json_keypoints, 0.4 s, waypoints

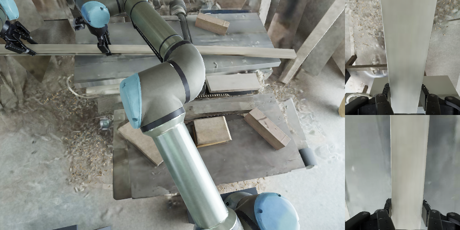R 775 82 55, -2 -16 -99, 100 -10 0, 48. L 805 397 61, -5 -49 -87, 100 -9 -1, 48. Camera 66 1 799, 41 -17 -90, -19 -98 10
{"right": {"points": [776.9, 101.5, 173.2, 740.8, 85.3, 54.9, 808.7, 78.6, 54.8]}, "left": {"points": [811.2, 455.8, 164.7, 838.8, 393.3, 60.3, 770.6, 399.8, 60.9]}}

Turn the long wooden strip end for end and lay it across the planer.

{"right": {"points": [777.2, 101.1, 178.3, 761.7, 83.1, 59.9, 789.8, 80.4, 60.0]}, "left": {"points": [811.1, 455.6, 167.6, 818.8, 395.0, 63.3, 791.1, 397.6, 63.5]}}
